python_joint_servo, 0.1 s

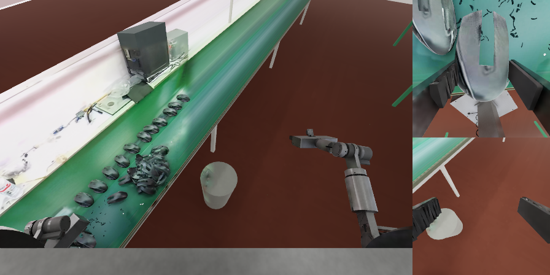R joints 106 -70 -70 -78 12 53 -10, 699 -505 337, 73 0 -69, 1 -100 0, 96. L joints 101 95 -116 -88 2 70 -48, 258 575 119, 9 -6 -99, 83 -54 11, 54. Torso joints 408. Base. Camera 63 2 1153, 61 -1 -79, 0 -100 1
right.servo_j([1.852, -1.216, -1.215, -1.359, 0.218, 0.932, -0.173])
right.gripper.move(0.096)
left.servo_j([1.762, 1.653, -2.028, -1.536, 0.041, 1.227, -0.840])
left.gripper.move(0.054)
torso.move(0.408)
base.move(0.000, 0.000, 0.000)

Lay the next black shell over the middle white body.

right.gripper.move(0.095)
left.servo_j([1.861, 1.595, -2.100, -1.463, -0.112, 1.110, -0.725])
left.gripper.move(0.050)
base.move(0.000, 0.000, -0.005)
